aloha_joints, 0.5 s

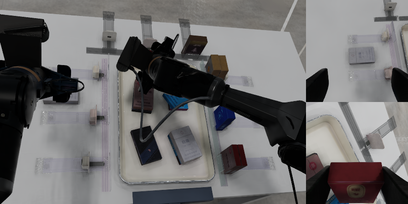R joints 53 126 -100 -46 51 10, 420 40 119, 67 -2 -74, 68 -40 62, 54. L joints -3 58 -52 -1 48 0, 279 284 259, 63 -2 -77, -4 -100 0, 72. Camera -8 199 719, 45 -23 -87, -9 -97 21
[-0.049, 1.012, -0.912, -0.013, 0.843, 0.005, 0.72, 0.931, 2.197, -1.745, -0.801, 0.881, 0.168, 0.54]

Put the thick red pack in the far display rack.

[-0.049, 1.012, -0.912, -0.013, 0.843, 0.005, 0.71, 0.895, 2.176, -1.717, -0.849, 0.831, 0.622, 0.50]
